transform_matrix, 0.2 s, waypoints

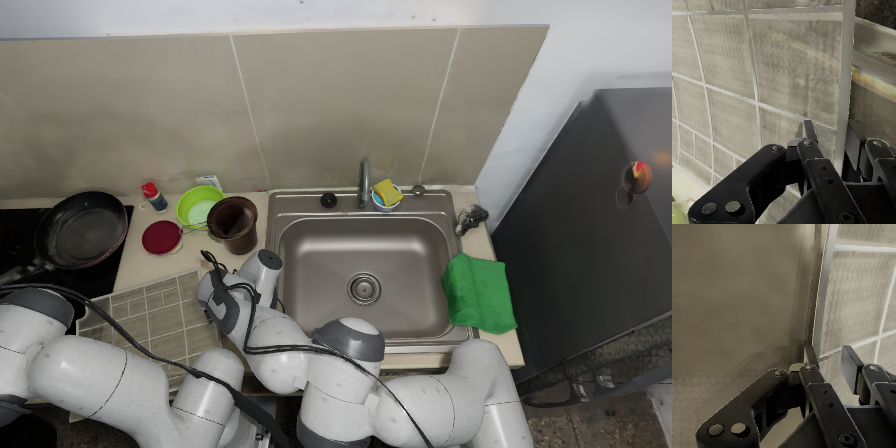R 289 366 22, -18 58 -80, -20 77 60, 25. L 186 742 27, 20 -59 -79, -25 74 -62, 27. Camera -83 14 1208, 50 -1 -87, -3 -100 -1
right matrix: -0.963 -0.202 -0.181 0.289 -0.270 0.772 0.576 0.366 0.024 0.603 -0.797 0.022; gripper: 0.025
left matrix: -0.947 -0.253 0.197 0.186 -0.320 0.744 -0.587 0.742 0.002 -0.619 -0.785 0.027; gripper: 0.027

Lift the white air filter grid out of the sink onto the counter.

right matrix: -0.961 -0.217 -0.170 0.296 -0.275 0.766 0.581 0.369 0.004 0.605 -0.796 0.023; gripper: 0.026
left matrix: -0.946 -0.243 0.216 0.187 -0.325 0.739 -0.591 0.739 -0.015 -0.629 -0.778 0.026; gripper: 0.026
